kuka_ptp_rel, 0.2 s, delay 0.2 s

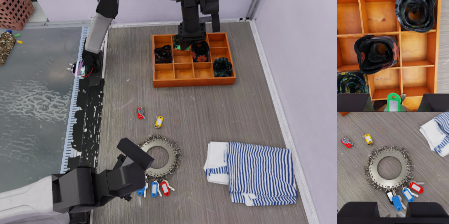R joints 11 56 51 -57 -20 -32, 191 -231 139, 37 42 -83, 75 -67 -1, 10. L joints -2 119 113 -75 2 3, 391 288 128, 15 -4 -99, -9 -100 2, 19. Camera 291 -361 832, 3 45 -89, 100 -7 0

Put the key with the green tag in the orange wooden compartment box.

R: GRIP(11.6)
L: PTP_REL {A1 -0.07, A2 0.12, A3 0.27, A4 -0.17, A5 -0.02, A6 -0.01}
L: GRIP(0.0)
